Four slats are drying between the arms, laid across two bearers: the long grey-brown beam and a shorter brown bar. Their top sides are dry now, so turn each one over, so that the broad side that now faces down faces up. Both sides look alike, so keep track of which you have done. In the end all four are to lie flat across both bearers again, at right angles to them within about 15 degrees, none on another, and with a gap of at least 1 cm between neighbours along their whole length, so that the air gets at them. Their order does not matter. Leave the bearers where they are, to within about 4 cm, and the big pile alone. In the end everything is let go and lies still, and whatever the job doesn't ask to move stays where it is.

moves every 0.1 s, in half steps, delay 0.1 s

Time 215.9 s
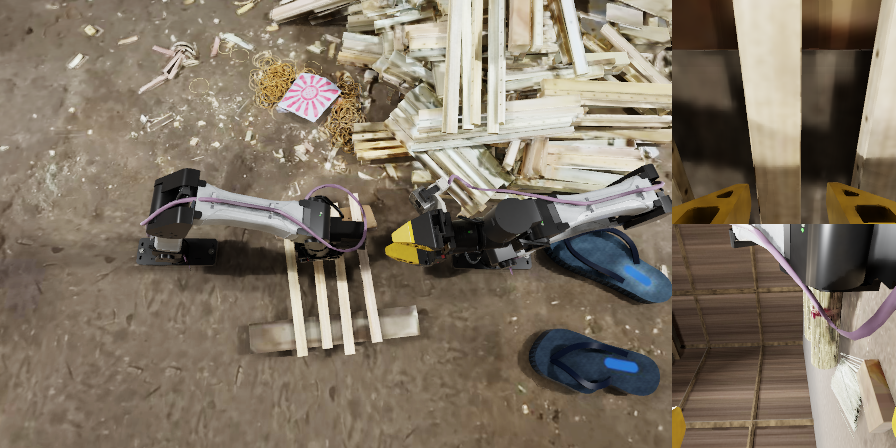C573 R524665291401501487501600499091 L492736302501600500599499513035

L486452500502500520500
L506472499502502518500
L521502496502502518507
L521520496502502518507
L509524495502502518500
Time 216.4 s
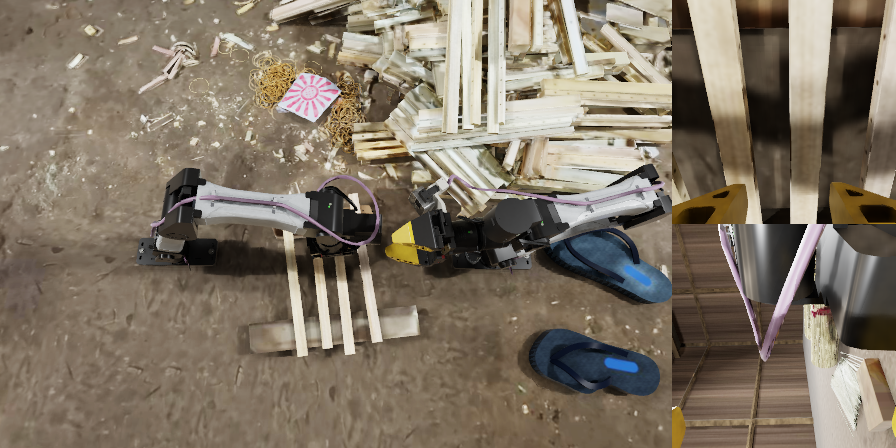C573 R524665290401501487501600500091 L502726302505600500599495513039

L498528496502502516500
L494530495502502516500
L484528498502502518500
L482524498502502516500
L476518499502502516500
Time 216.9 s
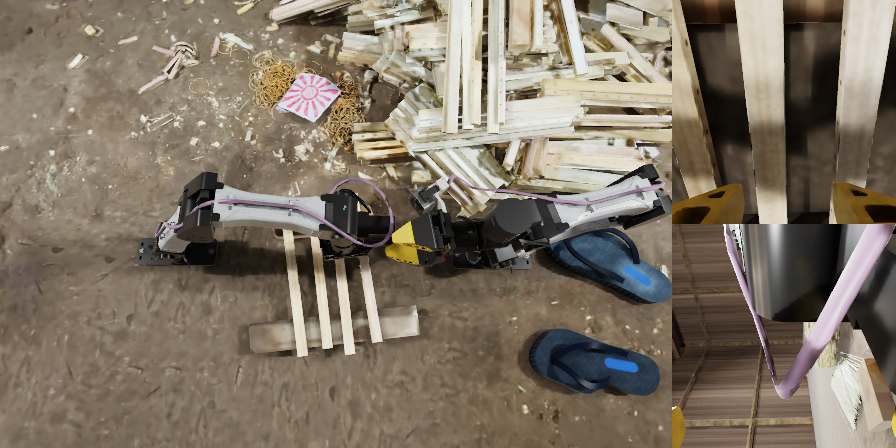C573 R524665290401501487501600500091 L507728302505600500599495513041

L474516499502502516500
L474516499502502516500
L474516499502502516500
L474516499502502516500
L474516499502502516500
L474516499502502516500
L478512500503500512500
L484504500503500508500
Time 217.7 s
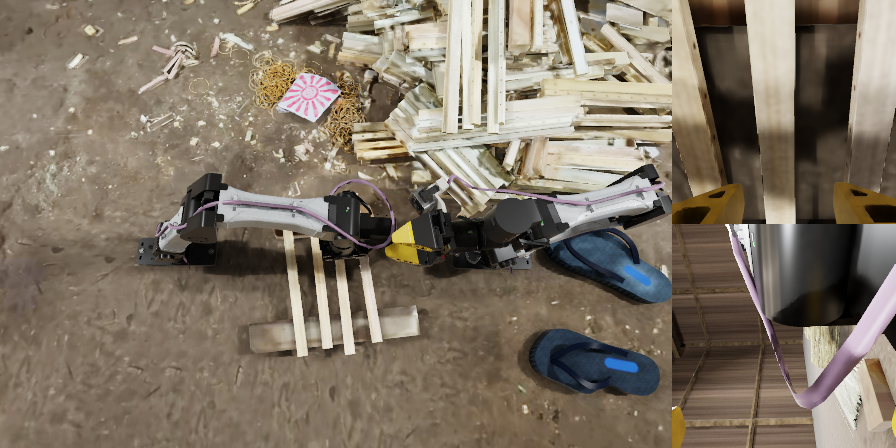C573 R524665290401501487501600500091 L506730302501600500599499512041

L488500501
L490500501
L492500501
L492500501
L492502501
L492502501
L492502501
L492502501
L492502503
L492502503
L494502503
L494502503
L494502503
L494502503
R501500492 L494506503
R502500484 L494512503
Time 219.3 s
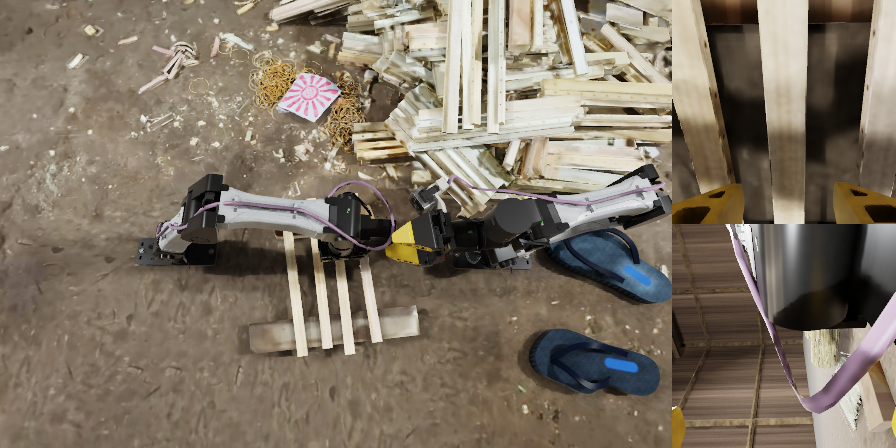C573 R524665290401501487501600500091 L505730302499600501599501512041

R504500480 L496520502
R504500482 L496526504504500504500
R503500490 L496530504
R501500494 L496532504504500504500
R500500496 L494528503
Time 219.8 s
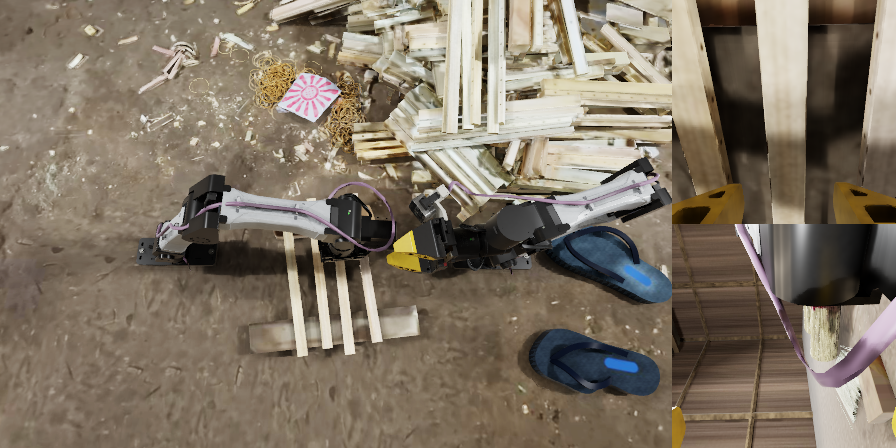C573 R525665286401501485501600500091 L505732302499600501599501512041

R500500496 L496526502
R501500494 L496524502
R500498496 L496522502
R500498498 L496518504
R502500502 L496516504
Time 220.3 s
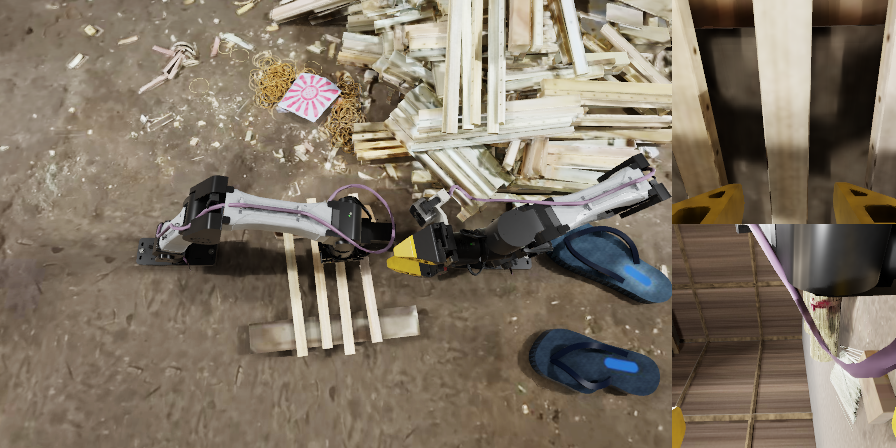C573 R525665285401501486501600500091 L505734301498600501599502511041

L496514504
L494514503
L494514503
L494514503
L494512503
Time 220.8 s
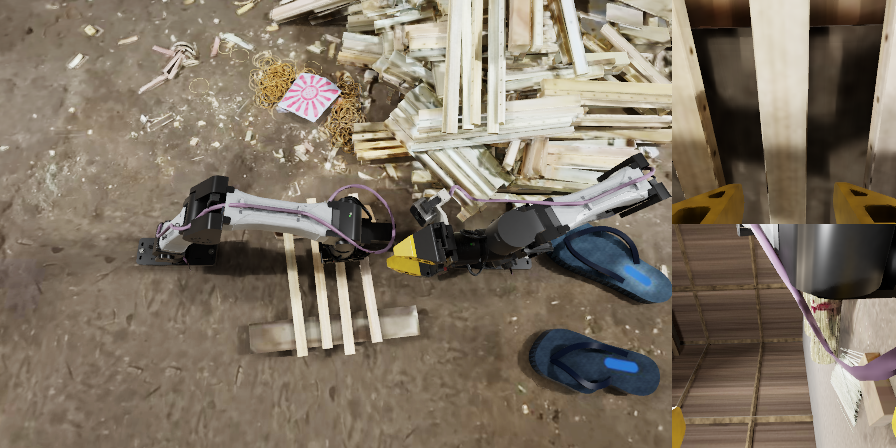C573 R525665285401501486501600500091 L505735301499600501599501511041

L494512503
L494514503
L494514503
L494514503
L494512503
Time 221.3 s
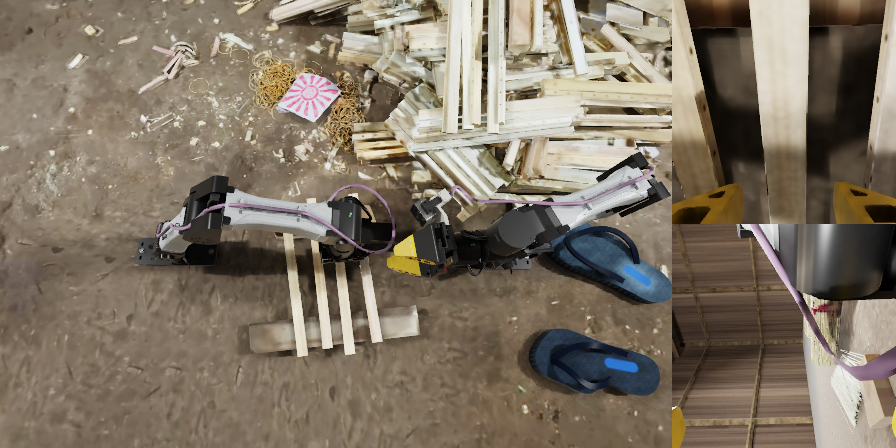C573 R525664285401501487501600500091 L505735301499600501599501511041

L494512503
L494512503
L496510504
L496508502
L496508502
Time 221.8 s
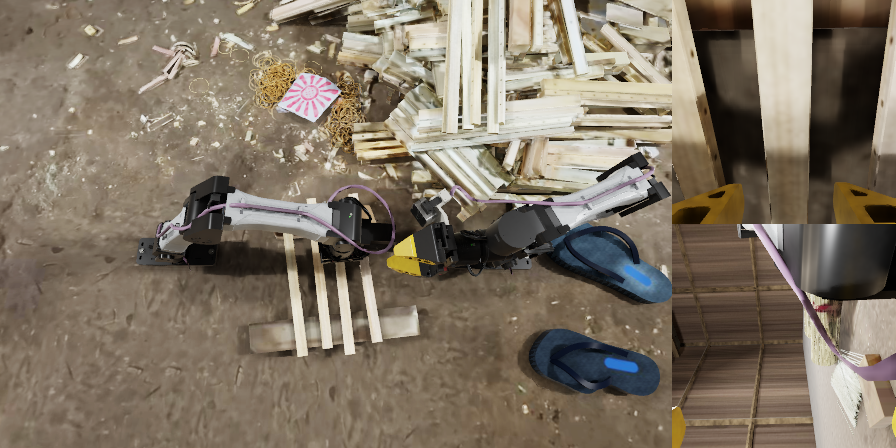C573 R525664285401501487501600500092 L505735302498600502599502511041

L496508502
L496508502
L496508502
L496508502
L496506502
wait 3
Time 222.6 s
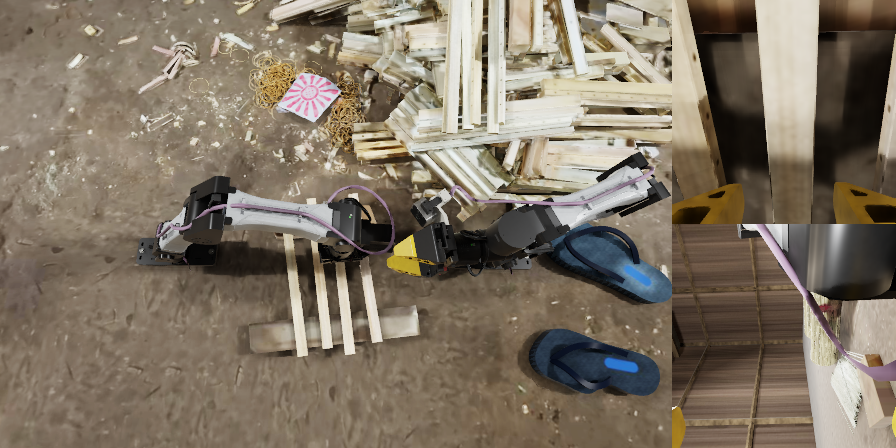C573 R525665285401501487501600500092 L504736302497600502599502511041

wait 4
L506502501
L512504499498498496500
L516508500
L518508502499500492500
L514510502499500492500
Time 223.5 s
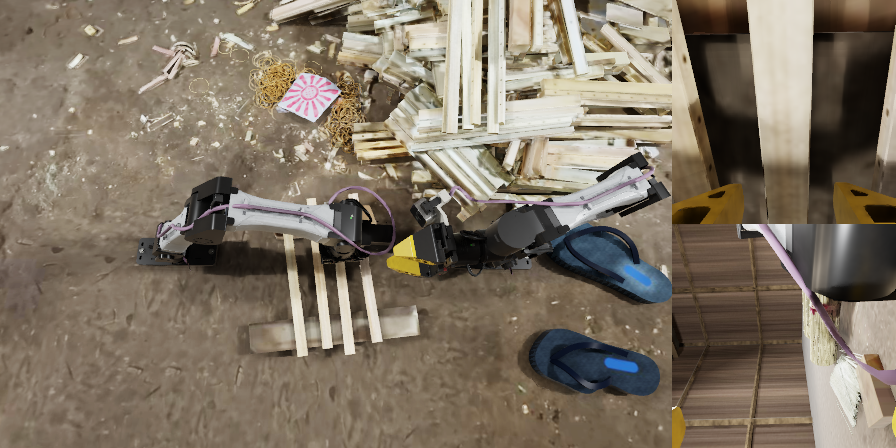C573 R525665285401501487501600500092 L505737302498600502599502512041

L510512501499500494500
L512512501499500494500
L514514502499500492500
L510522501501500494500
L506528503
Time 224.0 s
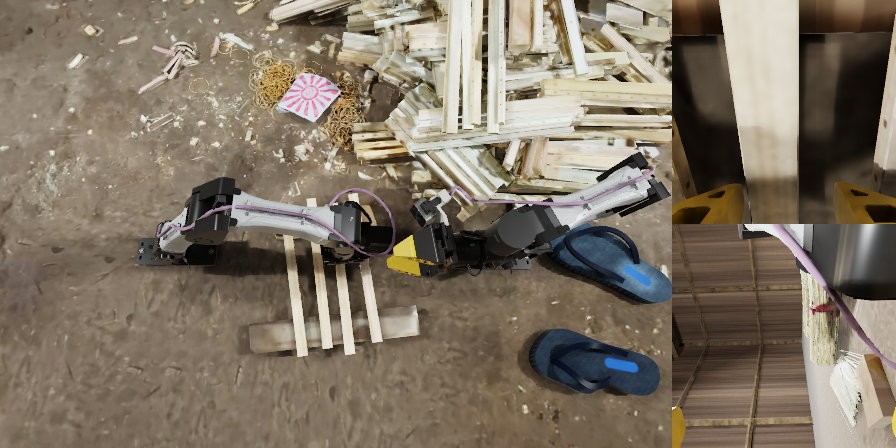C573 R525665285401501487501600500092 L506742302500600502599500512041

L504520502
L502514502500500498500
L502506500500500498471
L504500500500500498471
L504500500500500498485
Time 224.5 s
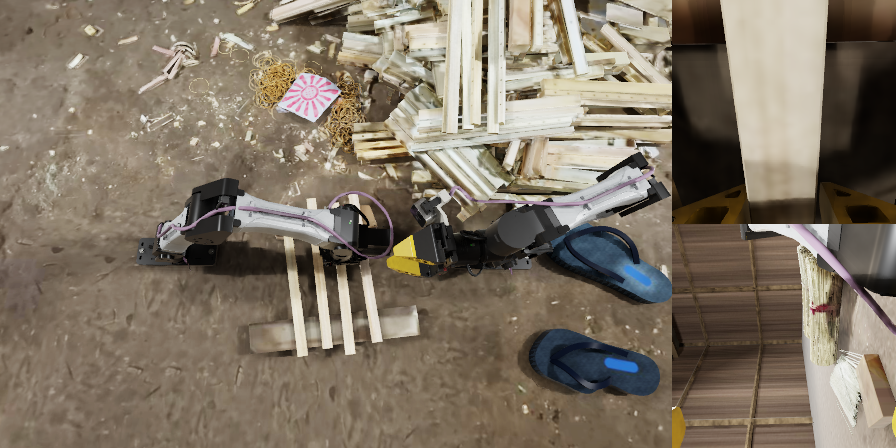C573 R525665285401501487501600500092 L505745302500600502599500512026

L504498500500500498490
L504498500500500498490
L504498500500500498490
L500488502
L496478502500500502490
L502456502500500496490
L508434503501500490490
L522418502501500474490
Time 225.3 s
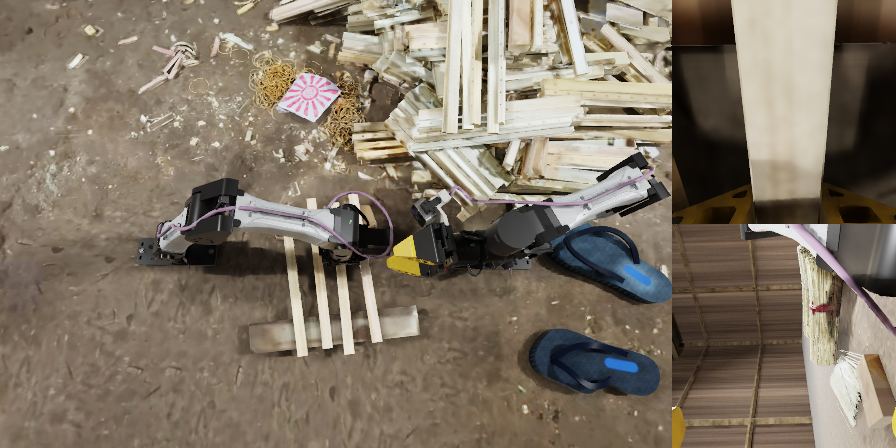C573 R525665285401501487501600500092 L505744302499600503599501512023

L534404502503498458490
L536394500504498444490
L534398500505498438490
L532408499505500436490
L532414501505500434490
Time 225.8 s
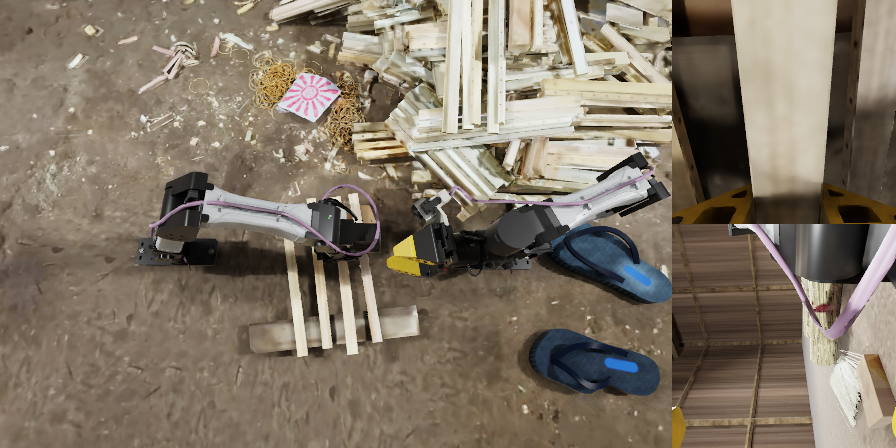C573 R525665285401501487501600500092 L506733302521597506597478511023

L532414501505500434490
L536410502506498430490
L538404500506498430490
L538402500506498428490
L538398502504500428490
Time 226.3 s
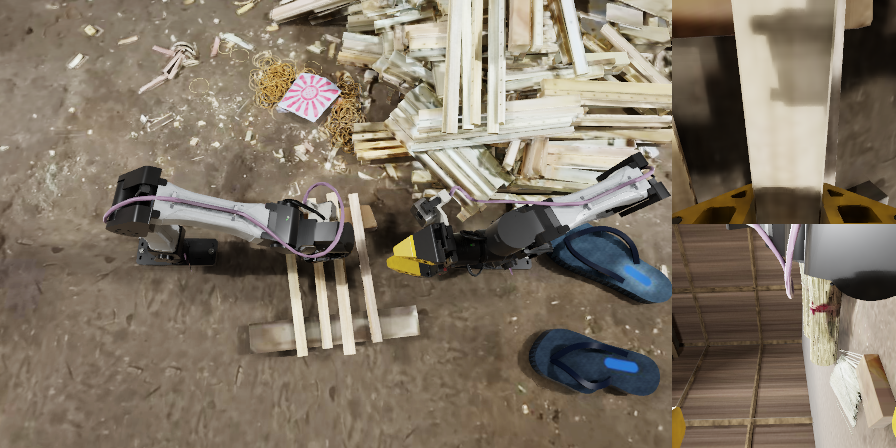C573 R525665285401501487501600500092 L505726302546588509588453510023

L534396502504500428490
L534392502504500426490
L532388499506500424490
R496506500 L530386499506500424490
R492514499 L526382499506500424490
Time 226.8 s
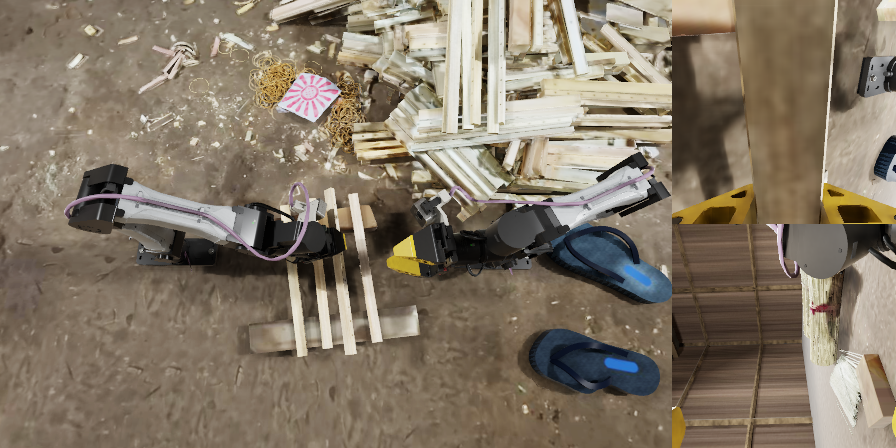C573 R525665285401501487501600500092 L504719302571569512569428509023

R480536498 L524376499506500422490
R470552497 L520372498507502420490
R462564494 L516370500507502420490
R458560495 L514366500507502418490
R460548496497500508500 L508364499507500418490
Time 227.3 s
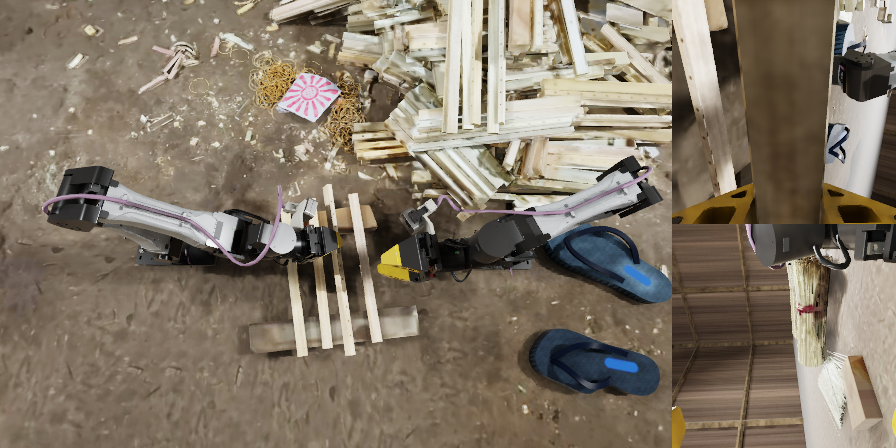C573 R521677284401505487505600501092 L504712302589544514544410505023

R460538496497498512500 L504362498507500418490
R460534496496498514500 L500374498506500426490
R458530495496498514500 L498384500505502432490
R470508497496500514500 L498398500504502446490
R472502497496500514500 L500420498502502460490
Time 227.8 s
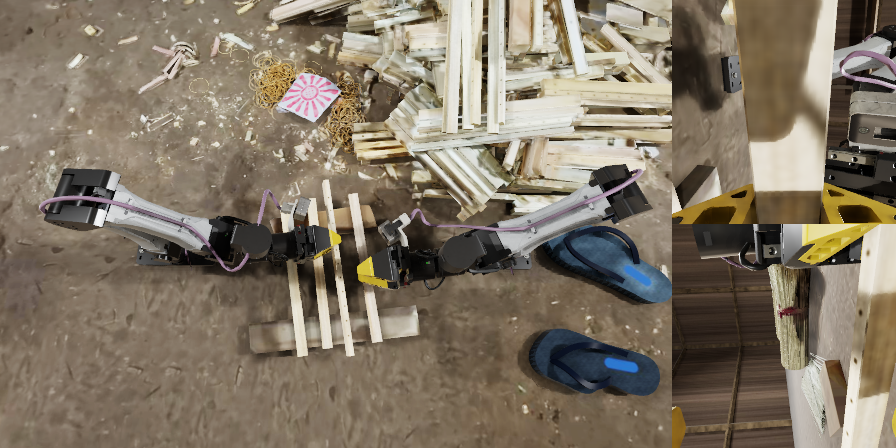C573 R512693282401509487508600502092 L504705302598516515516401501023

R474496499496500516500 L502440498501502470490
R472508501499500512500 L500456498502502478490
R478512502499500508500 L500464498502502482490
R482502502499500508500 L500458496502502482490
R482496502499500508500 L500452496502502480490
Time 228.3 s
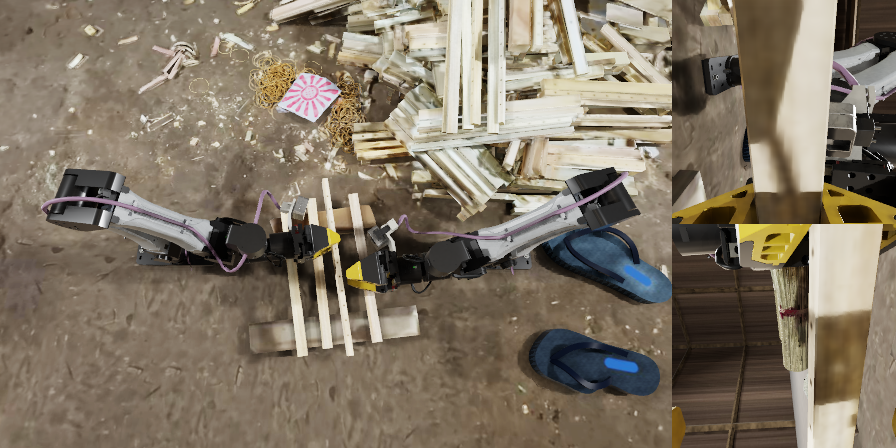C573 R507698281401505487505600501092 L504703302598511515511401500023

R482498502499500506500 L500452496502502480490
R482502502 L500452496502502480490
R484498502 L502454498500502482490
R482494502 L502454498500502482490
R480492502 L502454498500502482490
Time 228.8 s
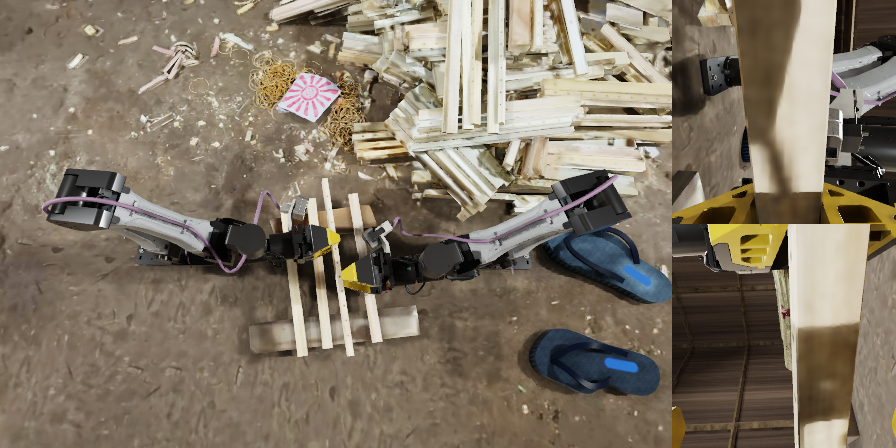C573 R505700281401504487504600501092 L504703302598510515510401500023

R480490502 L502454498500502482490
R484484502499500506500 L502454498500502482490
R486478500499500508500 L502454498500502482490
R488474501499500508500 L502454498500502482490
R488476501499500506500 L500458498502502484490
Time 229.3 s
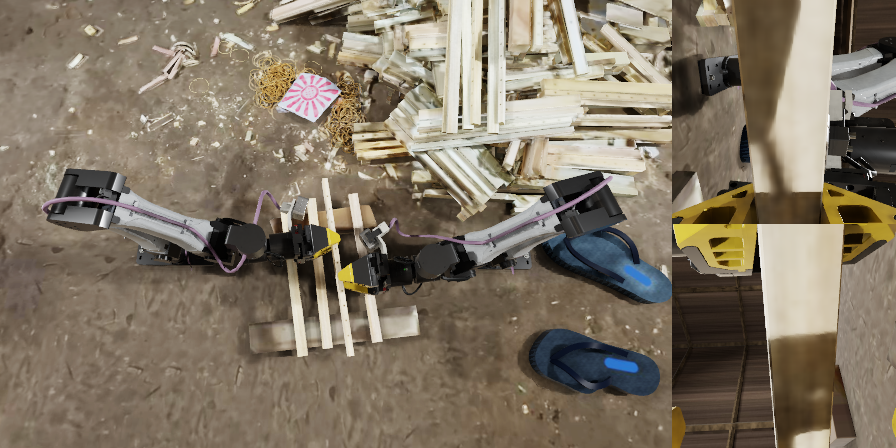C573 R504701281401505487505600501092 L504702302598509515509400500023

R490478503499500506500 L500464496502502486490
R490480503 L500470496501502490490
R490480503 L500476498501502492490
R490480503 L500478498501502494490
R490480503 L500478498499502494490
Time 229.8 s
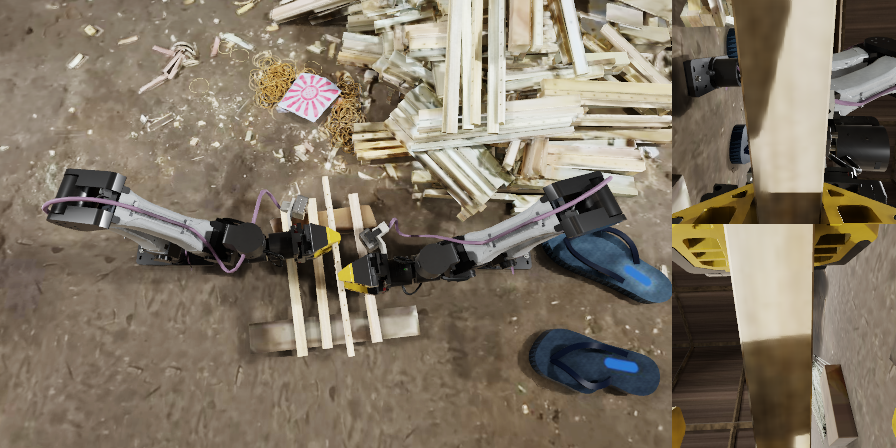C573 R504701281401504486504600501092 L504700302599505515505400500023

R490480503 L500478498499502494490
R490482503 L500478496499502494490
R490480503 L500478496499502494490
R490480503 L500478498499502494490
R490482503 L500478498499502494490
R490482503 L500478498499502494490
R490482503 L500478496499502494490
R490482503 L500478498499502494490
R490482503 L500480498499502494490
R490484501 L500480498499502494490
R494488499 L500478496499502494490
R496492500 L500480498499502494490
R496494500 L500478498499502494490
R496494500 L500480498499502494490
R496494500 L500480496499502494490
R496494500 L500478498499502494490
R496494500502500502460 L500480498499502494490
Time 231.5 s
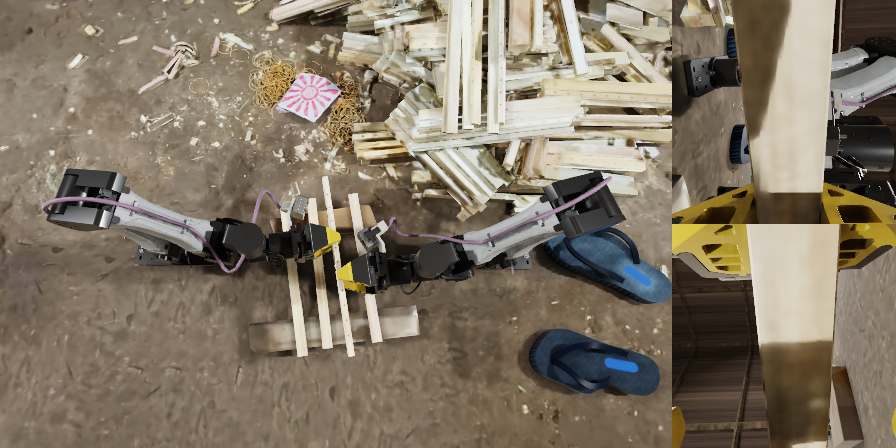C573 R503699281401503487502600500092 L504700302599505515505400499023

R496494500502500502460 L500480498499502494490
R498496500500500500460 L500478496499502494490
R498498502500500500460 L500480498499502494490
R498498502500500500469 L500478498499502494490
R498496502500500502487 L500486498
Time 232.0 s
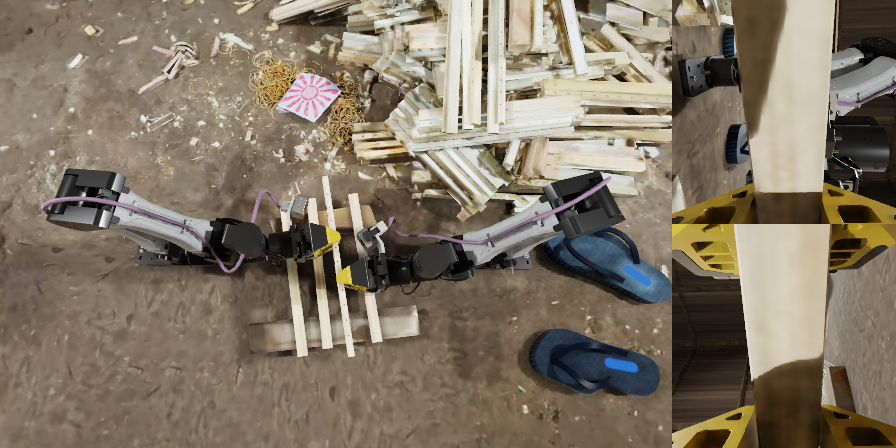C573 R502699281401503486503600501024 L504699302599504515504400500023

R498494502500502502490 L500488496
R498494502500502502490 L500488496
R500494502500502502490 L500488498
R500494502 L500488498500502496533
R498494502 L500488498500502496533
R498494502 L500488498500502496521
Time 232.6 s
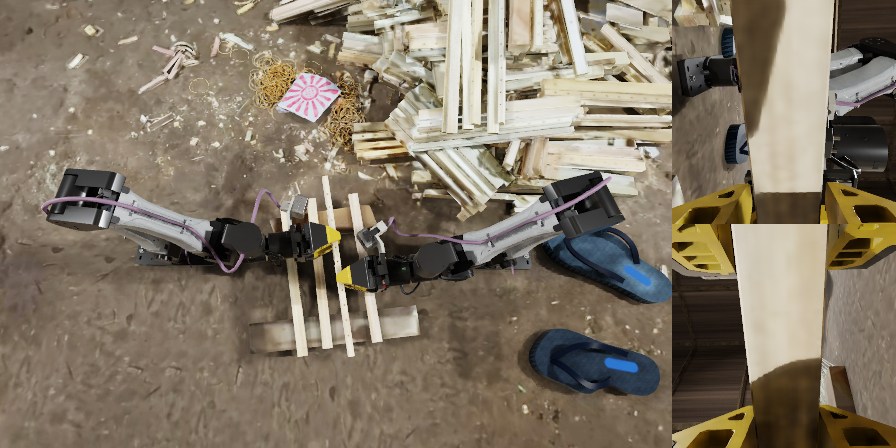C573 R502699281401503486503600501024 L504699302599503515503400500044

R498494500 L500490498
R500494502 L500492496
R500494502 L500492496
R504496502 L490492497500502498538
R506500503 L482492498500502500538
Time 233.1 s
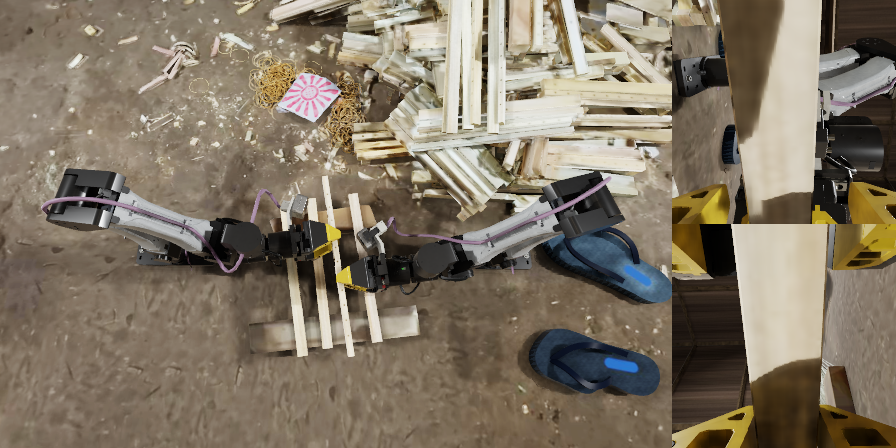C573 R502699281401503486503600501024 L504698302599503515503400500073

R514522504501502494490 L466488502500502500520
R520546504502502484490 L453490509
R525572507505502468490 L454496517
R527592509507502454490 L461500522503502508500
R529590509508502445490 L475510523503502510500
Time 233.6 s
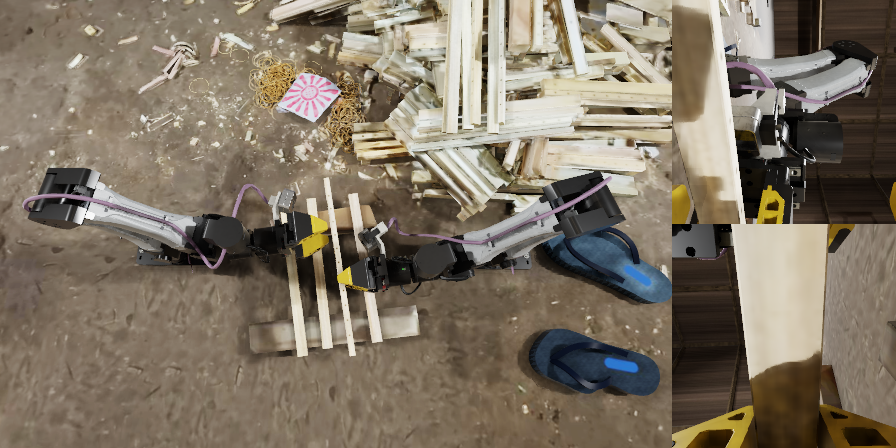C573 R504705282402512487512599504024 L496691304599497515497400501092

R529588507509502439490 L482516520503502512500
R525576507507502436490 L489522511503504512500
R524564505507502438490 L493522505503504512500
R528564505507502436490 L496522502503504510500
R532568505507504432490 L496520500503504508500
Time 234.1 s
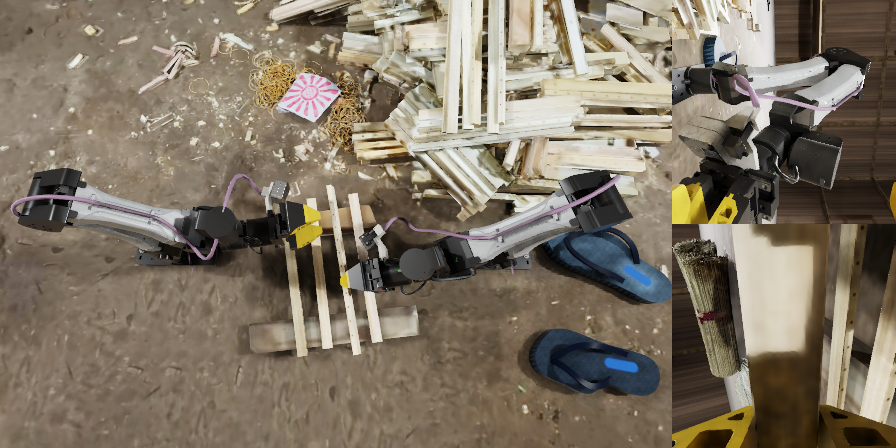C573 R506715281411544488543590509024 L494691307599499516499400501092

R533574510508504430490 L496516500501504508500
R535580512508506428490 L496516502501502506500
R539580514510506429490 L496514502501502506500
R543574513510506429490 L498514500501502506500
R543568513510504431490 L498514502501502506500
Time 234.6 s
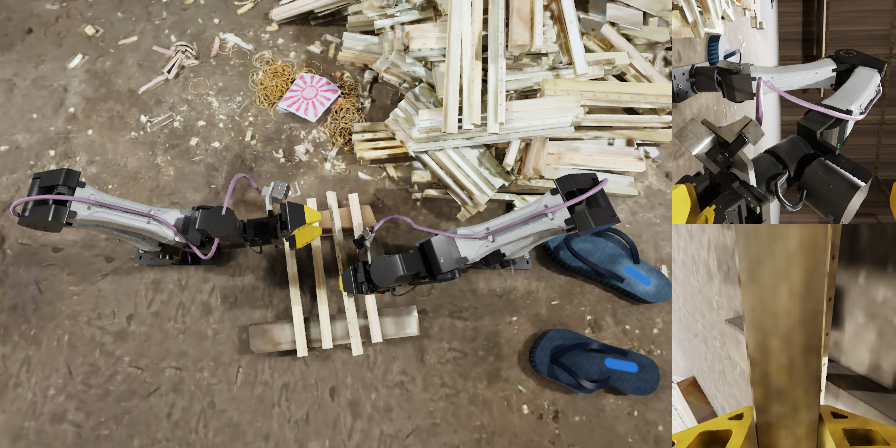C573 R507724281433573491572568513024 L494691307599500515500400501092

R545564515510506431490 L496514502
R549562515512506431490 L496514502
R551558516512506431490 L496512500
R555556516512506431490 L496512500
R556552518512506429490 L496512500
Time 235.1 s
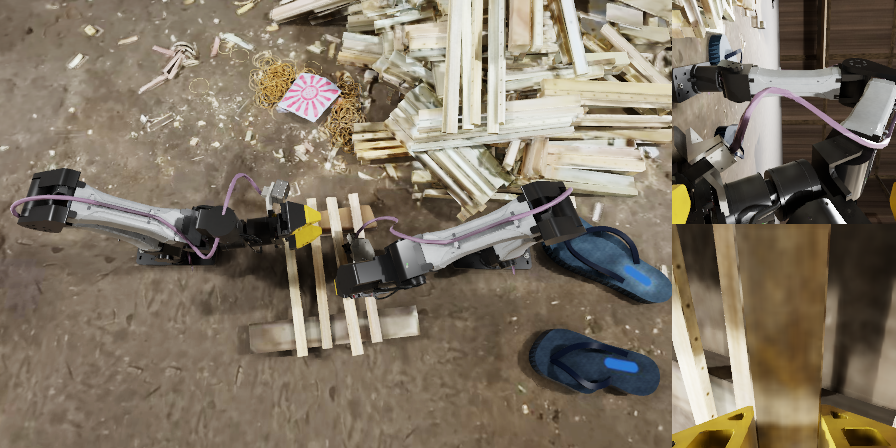C573 R508733281462592495591538516024 L494691307599500515500400501092

R556550518512506429490 L498512500
R555548516514506427490 L498512500
R549544515513506435490 L498510500
R545542515512506443490 L498510502
R545534515511506457490 L498510502
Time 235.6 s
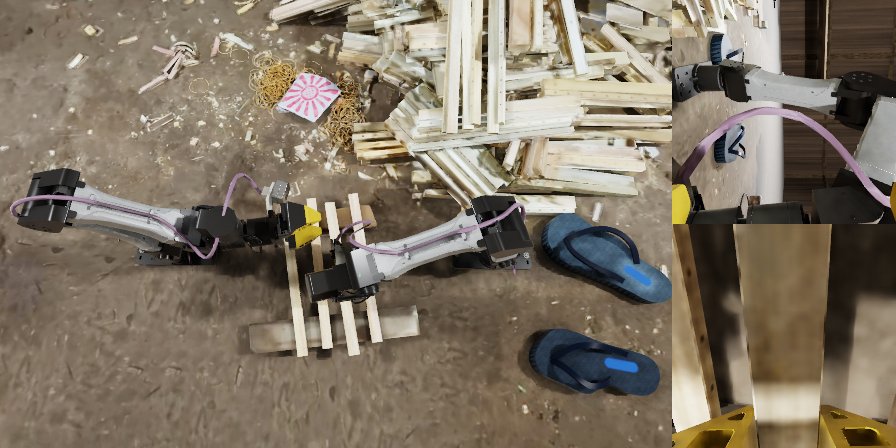C573 R507742281492600500598508516024 L494692307599501514501400500092

R540528516510506467490 L498510502
R541518514507504475490 L498508500
R539514514506504479490 L498508500
R539514514506504481490 L498508500
R539514514506504481490 L498508500
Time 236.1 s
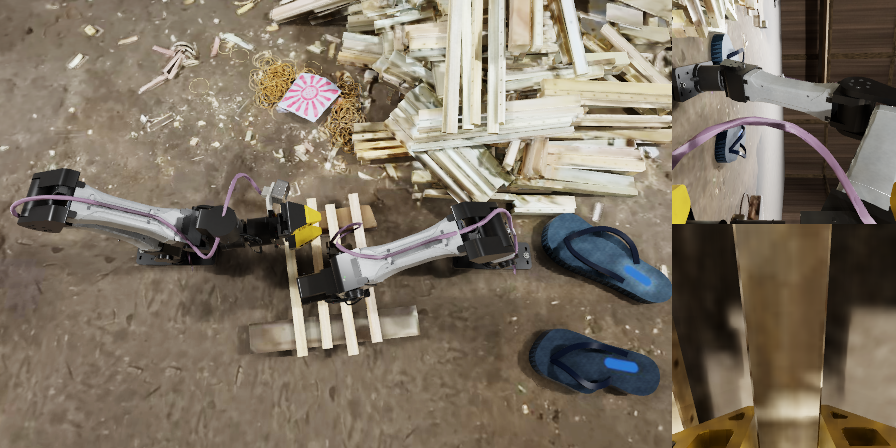C573 R507744281498600501599502516024 L494692307599501514501400500092

R539514514506504481514 L498508500
R539514514506504481513 L498506500
R539514514506504481509 L498506500
R539512514506504481500 L498506500
R535512514506504483500 L498506500
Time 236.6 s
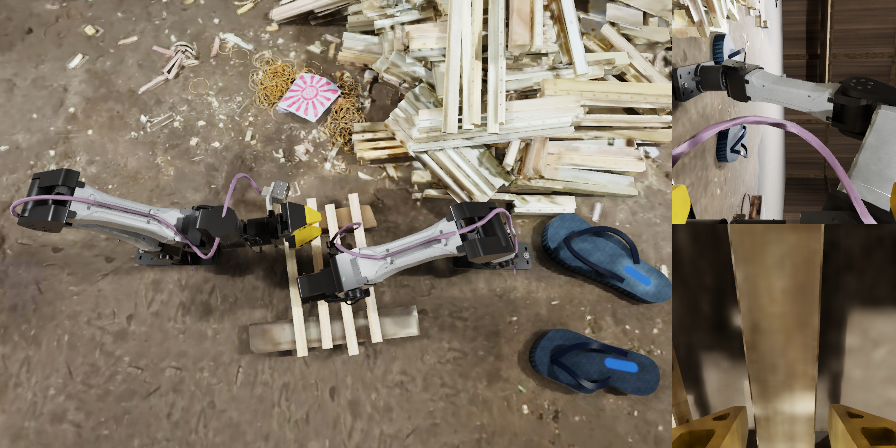C573 R508745281501600501599499515035 L494692307599501514501400500092

R529508511505504487500 L498506500
R523496509505504489500 L498506500
R519488506505504489500 L498506502
R523476507505504487500 L498506502
R525464509506502485500
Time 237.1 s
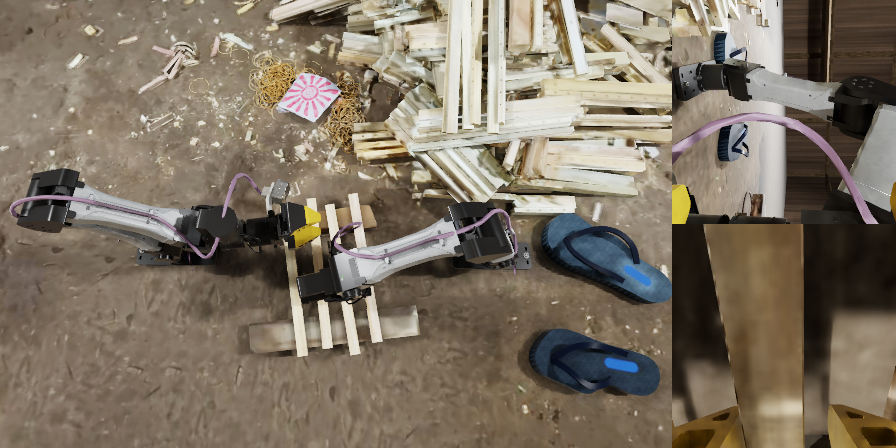C573 R509744282503600502599497515035 L494692307599502514502400500092

R525456509505502487500
R525452509505502487500
R523448509503502490500
R523442511503502494500
R534442516502500500500
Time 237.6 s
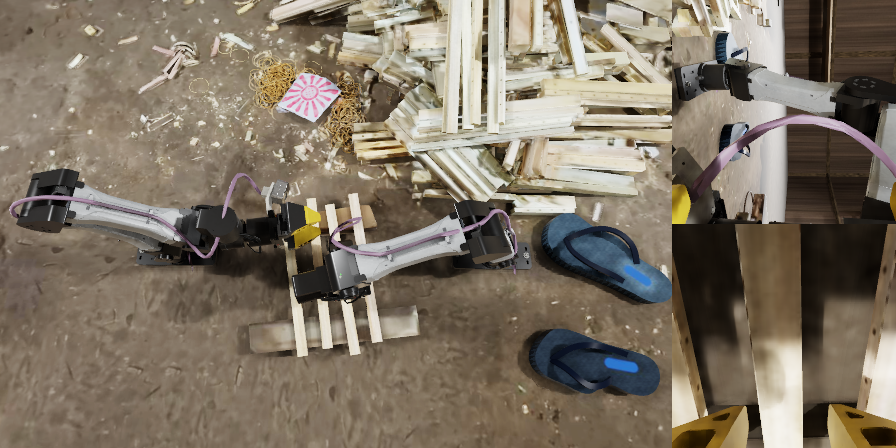C573 R508736282505600502599495515035 L494693307599502514502400500092

R544440521499498506500
R555450528499498508506
R559466531499498508506
R544484523
R533502516
